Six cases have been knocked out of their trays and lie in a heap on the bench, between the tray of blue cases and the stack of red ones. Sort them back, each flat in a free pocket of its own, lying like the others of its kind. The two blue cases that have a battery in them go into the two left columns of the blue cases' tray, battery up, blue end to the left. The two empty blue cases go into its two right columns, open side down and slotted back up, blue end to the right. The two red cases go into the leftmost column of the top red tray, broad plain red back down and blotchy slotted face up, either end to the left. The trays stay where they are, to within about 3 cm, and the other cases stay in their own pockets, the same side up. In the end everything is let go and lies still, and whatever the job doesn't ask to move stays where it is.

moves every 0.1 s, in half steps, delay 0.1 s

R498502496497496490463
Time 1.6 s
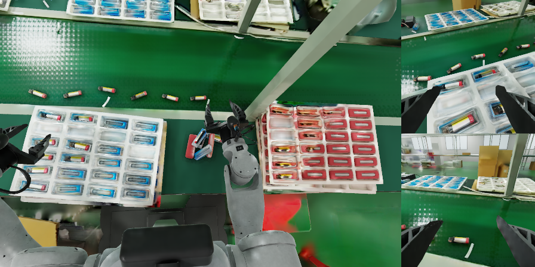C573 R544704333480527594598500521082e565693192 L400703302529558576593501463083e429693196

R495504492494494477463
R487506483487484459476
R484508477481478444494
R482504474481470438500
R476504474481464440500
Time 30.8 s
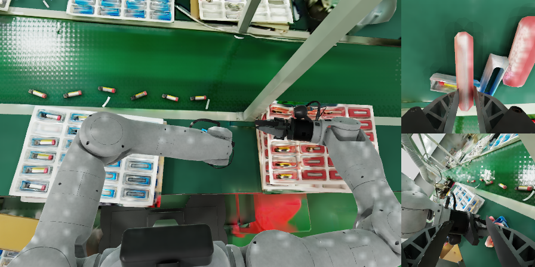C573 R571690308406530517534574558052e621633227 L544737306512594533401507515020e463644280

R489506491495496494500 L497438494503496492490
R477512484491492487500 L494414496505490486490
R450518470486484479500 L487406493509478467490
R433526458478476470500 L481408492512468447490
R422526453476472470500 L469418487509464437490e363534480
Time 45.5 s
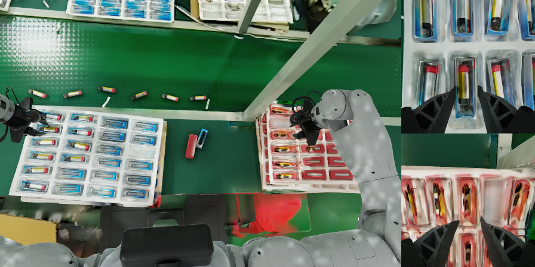C573 R610703307498600502500498600036e621629228 L394730309528596497491500400033e387641237

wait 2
L502486500
L502470500
L524452504504508500511
L548440506508516501511
L588448505510530503507
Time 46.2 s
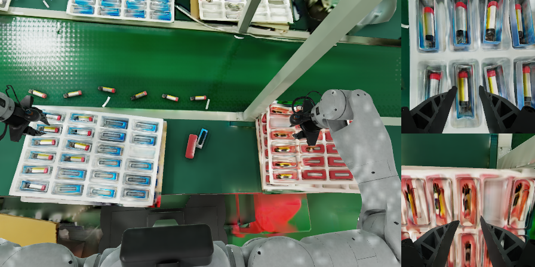C573 R610703307498600502500498600036e621629228 L398724309528596497487500401039e386640236

L614462506514538505500
L632472505514544503500
L634474505512546503500
L638478506512546505500
L640480504512546505500
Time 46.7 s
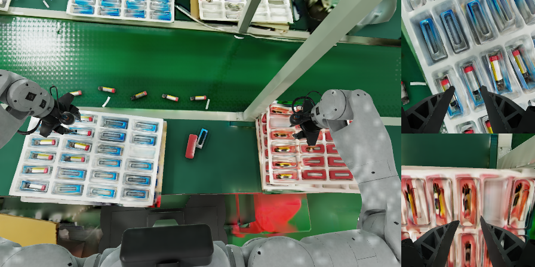C573 R610703307498600502500498600036e621629228 L427716310523597498453509412043e387639238

L640484504512546503500
L640488506512546503500
L640496504510546505500
L642498502510546505500
L642504502508548505500
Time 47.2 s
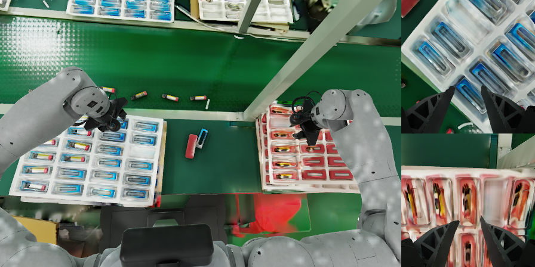C573 R610703307498600502500498600036e621629228 L462715311517598499422513439043e398643254

L640508502508548505500
L640512504508546505500e596496578
L640516504508546505500e606488573
L636518505507546507500
L636522503505546506500
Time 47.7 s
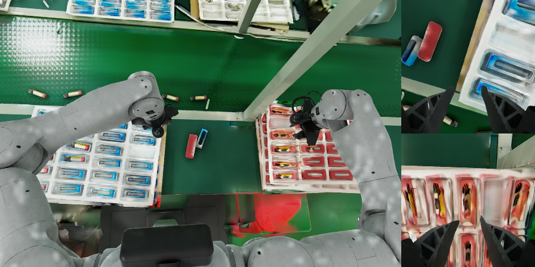C573 R610703307498600502500498600036e621629228 L497719311512599499403512477043e421645273

L638528502506546504500
L638530502506546504500
L620532500503546506500e635488515
L606536499503548506500e628486503
L562526505505538506500
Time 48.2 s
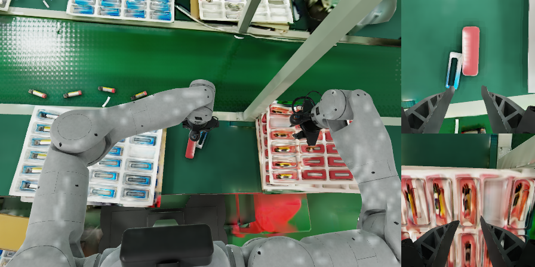C573 R610703307498600502500498600036e621629228 L529727312507600498402507521043e453646280

L530518501504528504500
L508510503502512504500
L504504500
hold
hold
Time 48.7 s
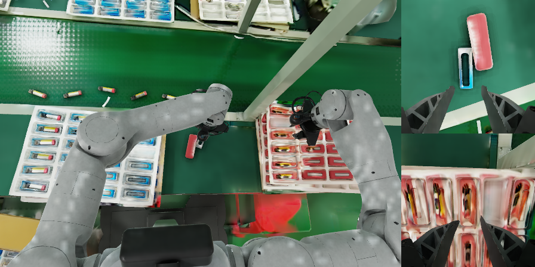C573 R610703307498600502500498600036e621629228 L535730312504600499407504537043e464645280

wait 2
L500512500
L500524500498498498500
L502540496
L502550498498498498500
L502548494
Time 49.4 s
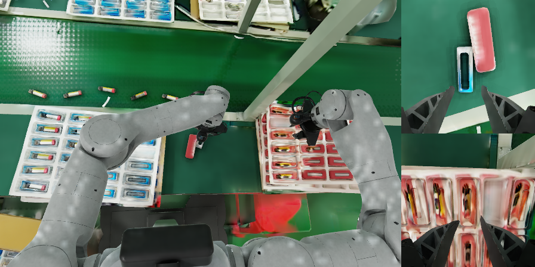C573 R610703307498600502500498600036e621629228 L536736313505600499407505535043e465648279

L500540496
L502524496
L502514496
L500506498500502500470
L500502500500502500470
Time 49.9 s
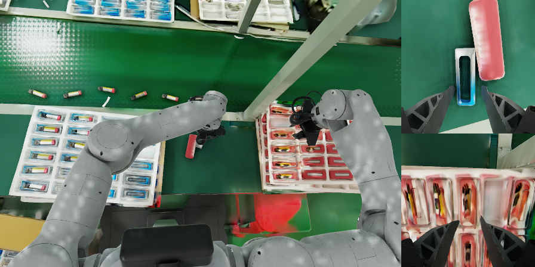C573 R610703307498600502500498600036e621629228 L536743312505600499406505535037e467651277

L500500500500500500482
L500500500500500500489
L500500500500500500489
L500500500500500500489
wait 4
L500486500
L500472500
L494442503500504498490
